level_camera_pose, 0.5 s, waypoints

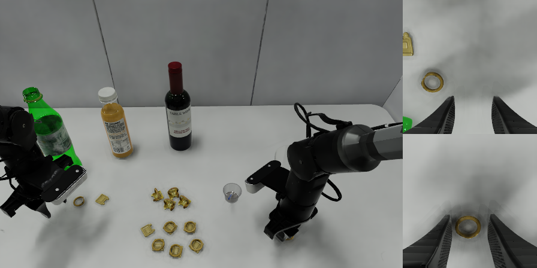R 168 542 294, -1 100 1, 77 0 64, 32. L -305 517 332, -1 100 -1, -48 -2 -88, 34. Camera 561, 0 69 72, 100 0 0
R542636323499600501577500564032 L424629333499600499452498412034

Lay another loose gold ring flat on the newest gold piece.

R543637322500600498577501563033 L424629333499600499452499412034
